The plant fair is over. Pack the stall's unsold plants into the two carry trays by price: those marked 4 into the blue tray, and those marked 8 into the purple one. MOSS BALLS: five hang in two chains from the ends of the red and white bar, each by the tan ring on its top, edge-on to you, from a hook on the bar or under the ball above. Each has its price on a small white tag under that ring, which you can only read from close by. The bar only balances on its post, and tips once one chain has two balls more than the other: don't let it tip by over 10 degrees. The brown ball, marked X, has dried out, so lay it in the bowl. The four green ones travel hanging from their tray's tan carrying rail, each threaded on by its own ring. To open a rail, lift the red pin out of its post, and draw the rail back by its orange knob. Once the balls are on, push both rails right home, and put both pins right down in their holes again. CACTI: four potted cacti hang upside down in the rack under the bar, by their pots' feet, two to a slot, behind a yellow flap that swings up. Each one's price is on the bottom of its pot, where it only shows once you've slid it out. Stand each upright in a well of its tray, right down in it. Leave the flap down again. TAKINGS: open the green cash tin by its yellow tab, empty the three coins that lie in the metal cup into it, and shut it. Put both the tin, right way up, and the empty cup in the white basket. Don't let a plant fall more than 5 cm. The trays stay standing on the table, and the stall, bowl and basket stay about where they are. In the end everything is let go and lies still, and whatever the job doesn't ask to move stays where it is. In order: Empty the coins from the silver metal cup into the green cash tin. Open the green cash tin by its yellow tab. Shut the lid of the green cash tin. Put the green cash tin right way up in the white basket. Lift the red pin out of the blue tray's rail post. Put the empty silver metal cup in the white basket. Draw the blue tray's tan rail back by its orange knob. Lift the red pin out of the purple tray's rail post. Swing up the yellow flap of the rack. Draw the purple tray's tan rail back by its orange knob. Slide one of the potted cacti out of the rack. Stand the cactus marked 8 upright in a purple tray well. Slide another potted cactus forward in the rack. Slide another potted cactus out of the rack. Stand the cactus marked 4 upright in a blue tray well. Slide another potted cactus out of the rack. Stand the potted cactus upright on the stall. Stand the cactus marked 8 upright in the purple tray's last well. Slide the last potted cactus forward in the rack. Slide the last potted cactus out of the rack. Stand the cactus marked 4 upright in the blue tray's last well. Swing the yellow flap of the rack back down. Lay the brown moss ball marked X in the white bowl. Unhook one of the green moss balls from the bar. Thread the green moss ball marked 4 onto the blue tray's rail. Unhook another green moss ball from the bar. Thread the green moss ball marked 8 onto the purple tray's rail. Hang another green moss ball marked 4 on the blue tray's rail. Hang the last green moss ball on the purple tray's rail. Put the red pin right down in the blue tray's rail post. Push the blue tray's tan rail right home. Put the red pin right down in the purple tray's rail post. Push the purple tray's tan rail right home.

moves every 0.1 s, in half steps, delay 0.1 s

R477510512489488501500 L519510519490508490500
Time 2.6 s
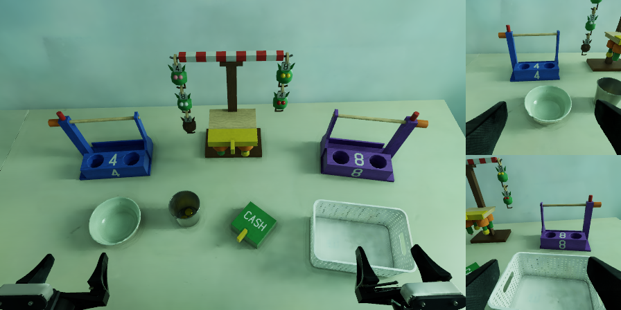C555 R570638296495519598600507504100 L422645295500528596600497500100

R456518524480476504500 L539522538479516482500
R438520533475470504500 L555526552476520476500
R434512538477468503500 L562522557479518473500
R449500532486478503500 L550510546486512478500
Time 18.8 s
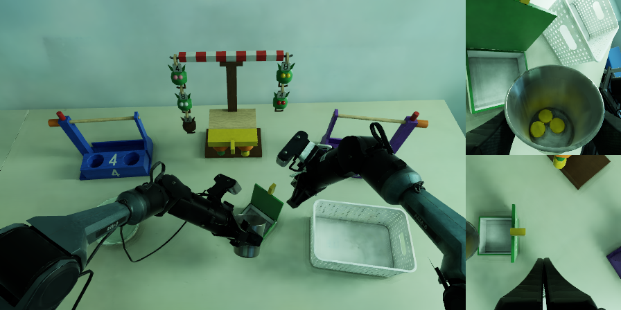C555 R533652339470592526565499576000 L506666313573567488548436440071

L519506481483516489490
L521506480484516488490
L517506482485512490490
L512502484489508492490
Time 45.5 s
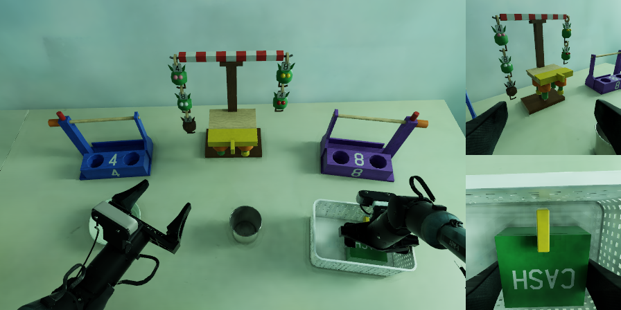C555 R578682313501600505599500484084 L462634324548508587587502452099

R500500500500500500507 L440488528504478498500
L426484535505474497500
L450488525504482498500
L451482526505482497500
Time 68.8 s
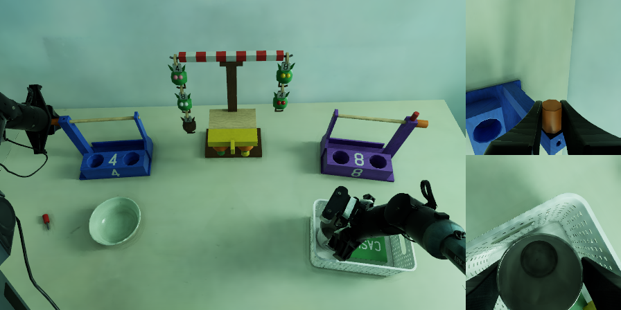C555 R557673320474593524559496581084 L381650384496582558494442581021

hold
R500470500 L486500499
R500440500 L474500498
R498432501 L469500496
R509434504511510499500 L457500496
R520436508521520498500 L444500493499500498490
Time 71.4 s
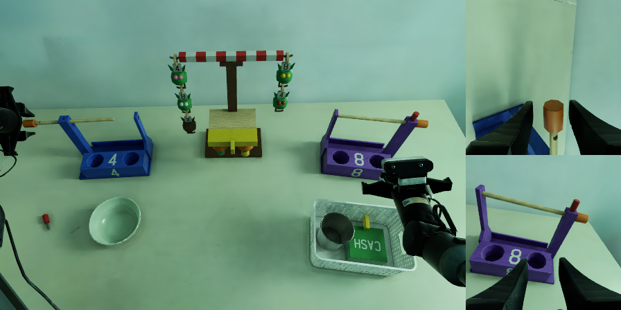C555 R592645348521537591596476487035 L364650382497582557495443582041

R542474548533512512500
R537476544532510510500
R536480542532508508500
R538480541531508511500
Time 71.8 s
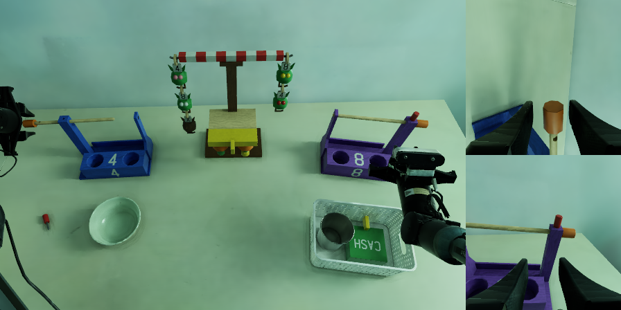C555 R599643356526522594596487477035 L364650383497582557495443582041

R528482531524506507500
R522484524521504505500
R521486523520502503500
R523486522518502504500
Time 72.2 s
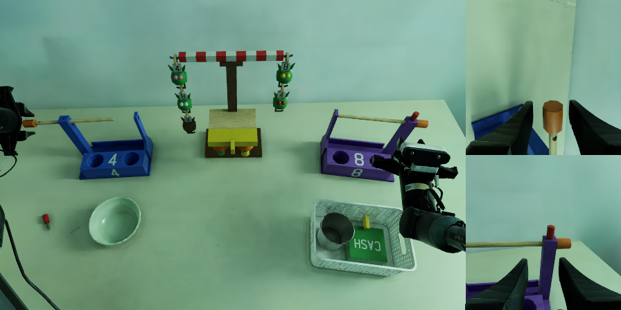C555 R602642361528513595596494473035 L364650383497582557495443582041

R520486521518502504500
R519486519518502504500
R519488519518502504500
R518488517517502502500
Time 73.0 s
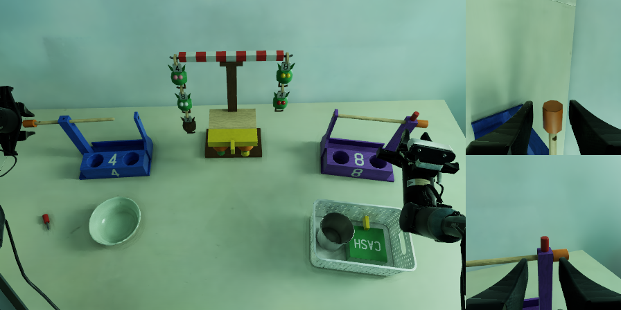C555 R606641365529504596596501471035 L364650383497582557495442582041

R509494504506502499500
R508492502506502499500
R506494503
R505496502
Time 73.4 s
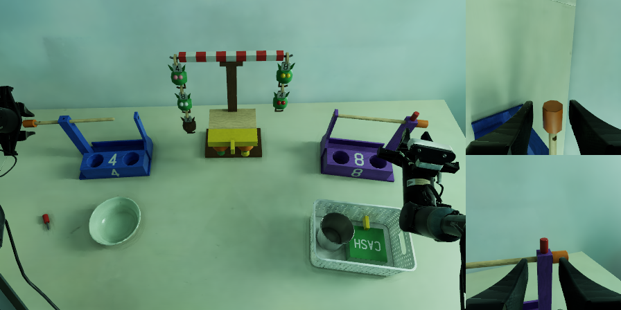C555 R606640365529502596596501471035 L364650383497582557495442582041

hold
hold
hold
hold
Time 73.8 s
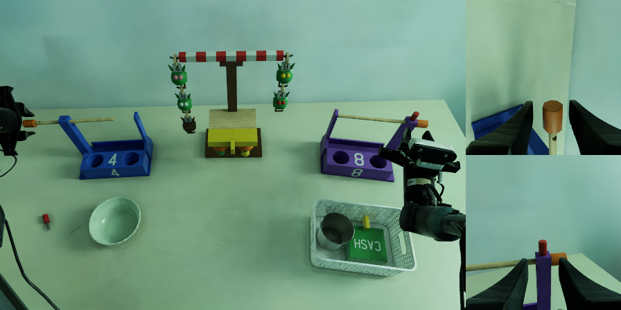C555 R607640365529501596596501471035 L364650383497582557495442582041

hold
R507500526 L509478484501502502500
R516498551 L519454467502504504500
R521500568 L525436457503506505500
R514508547 L518450470503506505500
R510514536495500503500 L537464480506512511500
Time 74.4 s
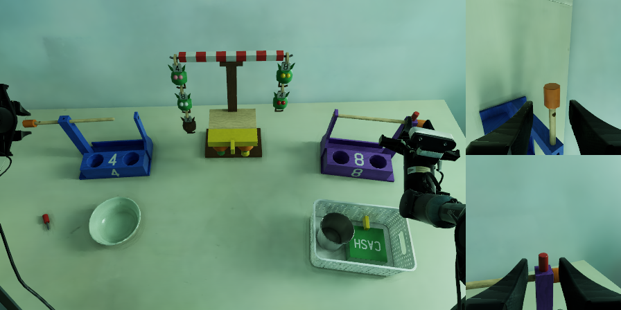C555 R609638373529498596596502471035 L367643378496581558497441581041

R511514533495500503500 L559478482506518515500
R510512536 L574478486508522519500
R508510523 L584472492512526523500
R504510512 L585468493516528526500
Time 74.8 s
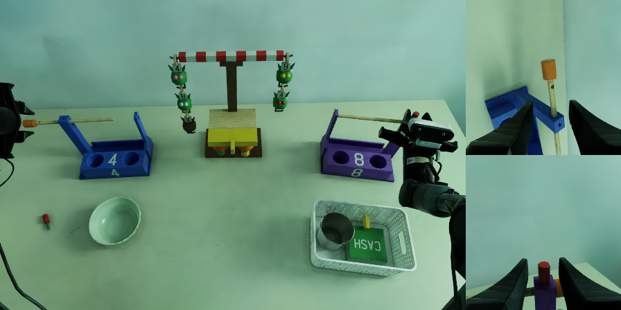C555 R611639379529498596596502471035 L375638374495579562507439579041

R502510504 L571474494515524524500
R500510500 L573478493513524525460
R500510500 L579482492516526526460
R500510500 L570486492512524523475
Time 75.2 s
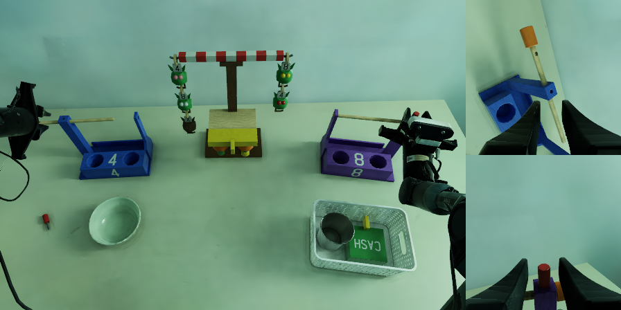C555 R611639380529499596596502471035 L387634372495573569525434571015

R500508500496500500473 L570492492513526525495
R500506500497500499473 L577498491513526525500
R500502500498500501487 L570502492510524524500
R500500500500500500495 L573506493510526524500
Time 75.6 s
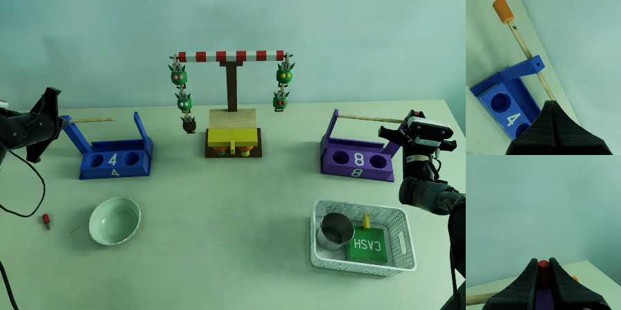C555 R611640380529501596596502471013 L400632369496567574542433562000

R500502500500500500495 L577512491511528526500
R500500500500500500495 L570512492510526524500
L574516490510526524500
L577516491511528526500
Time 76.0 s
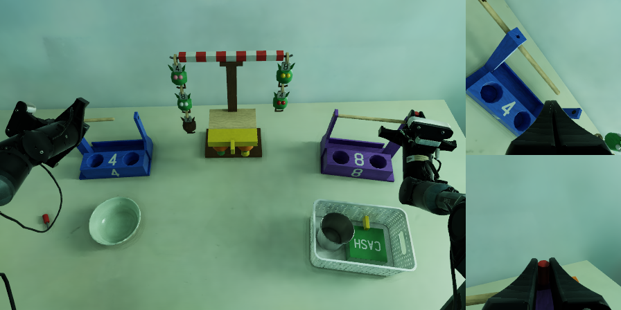C555 R611640380529501596596502471012 L411635367500562578557436552000

L570514492510526524500
L572516491511528526500
L577516491514530526500
L568514491512526523500
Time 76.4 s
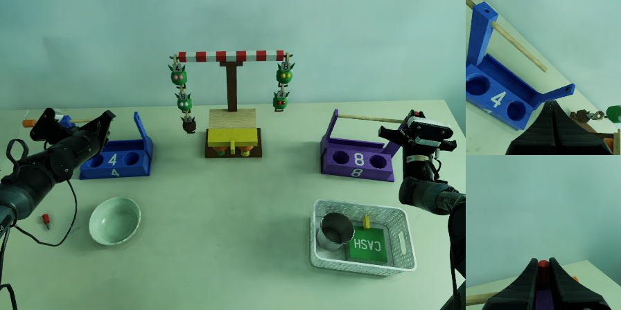C555 R611640380529501596596502471012 L423638365504558581570440539000

L572514491512526523500
L578516490514528522500
L570514490513526520500
L571516489514526522500
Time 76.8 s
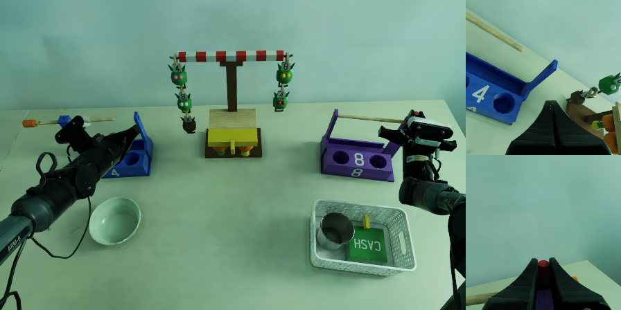C555 R611640380529501596596502471012 L435641363510553584581447524000

L578518488516528526500
L570516492514526522500
L572522491514526522500
L577528491513526520500
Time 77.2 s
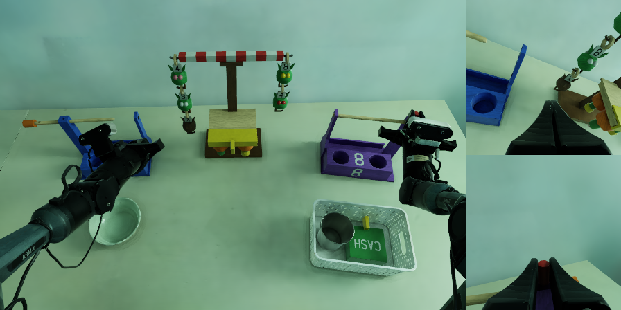C555 R611640380529501596596502471012 L446642361517547587589455507000

L570530490511524521500
L574530490514526522500
L579532487515528524500
L573530488514524522500
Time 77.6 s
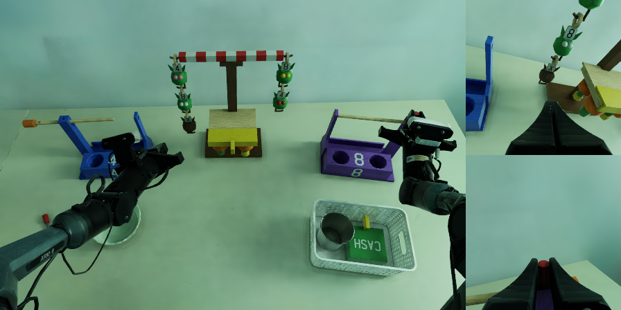C555 R611640380529501596596502471012 L457645359524542587593464492000

L577530486515526524500
L581532486517526523500
L571530489515522519500
L575532487518522520500
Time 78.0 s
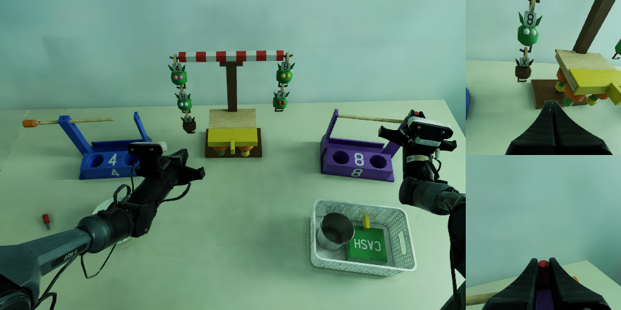C555 R611640380529501596596502471012 L469648357532537587594475476000

L574530486519522519500
L571530485518522517500
L549524490511516512500
L541522492508512511500
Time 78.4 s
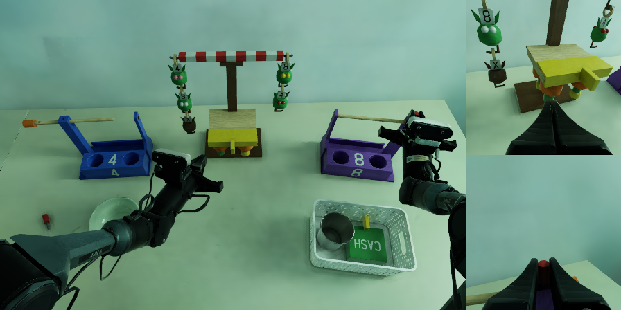C555 R611640380529501596596502471012 L480651355538531587592486464000

L541520492508512511500
L543520491510512510500
L538516495509512509500
L533512498508510507500
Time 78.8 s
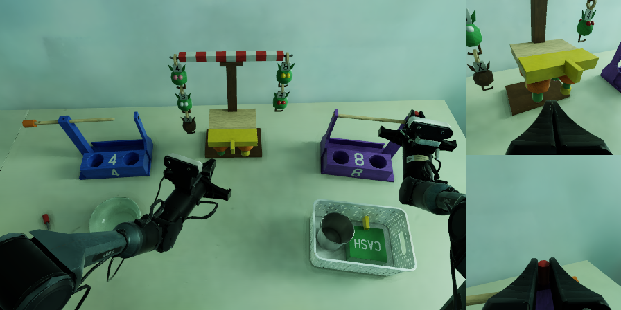C555 R611640380529501596596502471012 L485653354542529586591492459000

L530510497508508507500
L532510496508508507500
L530510497507508505500
L529510498507508505500
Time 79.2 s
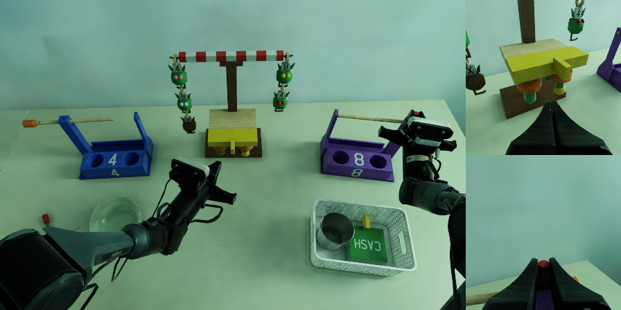C555 R611640380529501596596502471012 L488654353544527586589496455000

L525508500505506504500
L521506500504506503500
L516506500
L512506501
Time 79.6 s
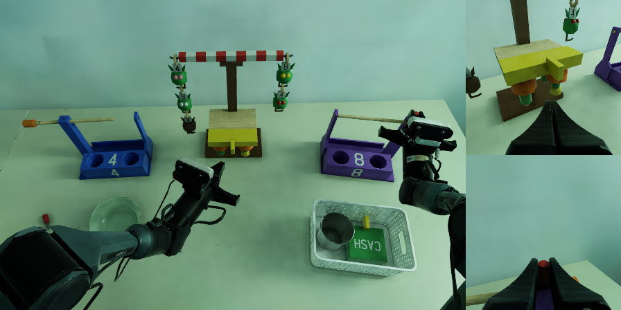C555 R611640380529501596596502471012 L490654353545526585589498454000

L512508501
L512508501
L510506502
L507502501
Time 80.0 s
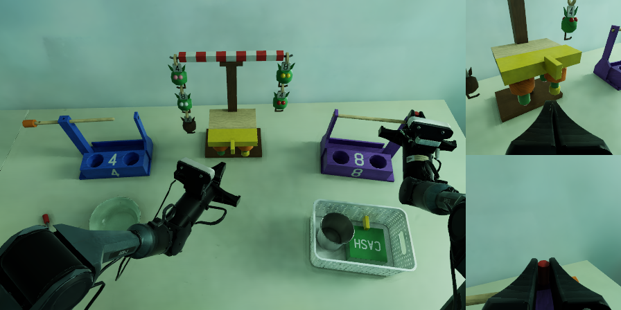C555 R611640380529501596596502471012 L490655353546526585588499453000

L504500500
hold
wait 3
R499478498 L510504519
R499454498 L522510536
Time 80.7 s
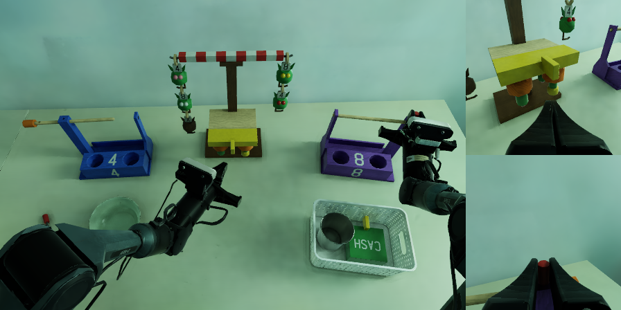C555 R611640380529501596596502471012 L491655354546525585588499452000

R499436498 L526514549
R499416498 L525520555
R499432498 L513518536
R499458498 L500514518
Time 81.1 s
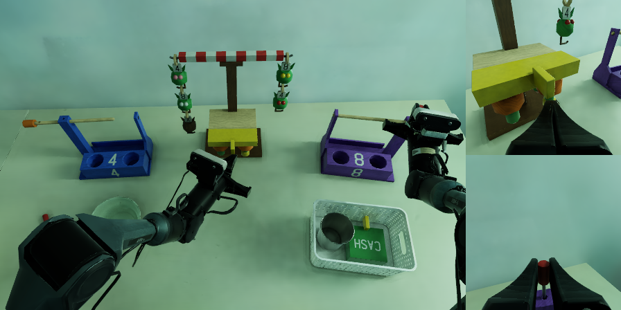C555 R611633380529502596596502471012 L497656361548524585587499451000

R498480496 L489488497
R498484496 L483464484
R501492468487502505490 L481440485
R504502439472504511490 L481428490
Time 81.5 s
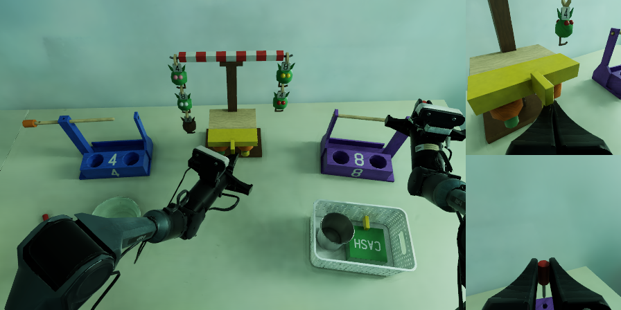C555 R611631380529503596596502471012 L498654361548525584587499451000

R506508447475504509490 L482450496
R510522442470504512490 L483446507
R512532433464506513490 L484436517
R509528445472504511490 L488444516
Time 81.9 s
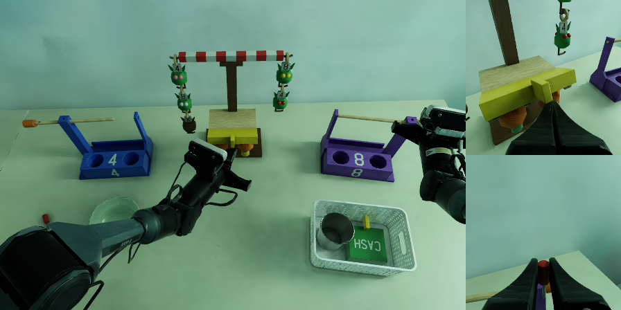C555 R612631371531519593595503468012 L497647359548527583587500450000

R509534445469504510490 L486438530504494498500
R511542440464506513490 L488436541502494499500
R513556434456506515490 L487448534
R515562435452506516490 L484466520
